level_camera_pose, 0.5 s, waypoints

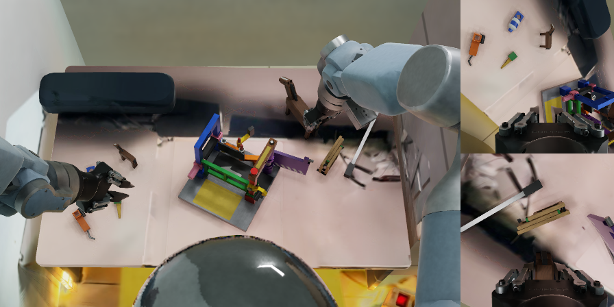R 189 1161 627, -9 98 15, -84 0 -54, 32. L -196 1041 423, 41 86 30, 52 -48 71, 20. Camera 1215, 0 90 43, 100 0 0
R547790407491598515416500446032 L451760356541586530552452571020

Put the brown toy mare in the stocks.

R547783407490598515416500446000 L451760356541586530552451571022
